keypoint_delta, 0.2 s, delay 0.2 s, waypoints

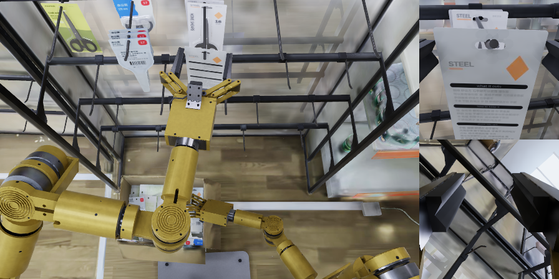R -158 1310 248, -94 22 25, -33 -70 -63, 44. L -16 668 445, 15 17 98, 99 -1 -15, 90. Camera 1909, -1 94 35, 100 1 0

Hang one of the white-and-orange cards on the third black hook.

R500500501502503501499497496 L497508473505481501497478504
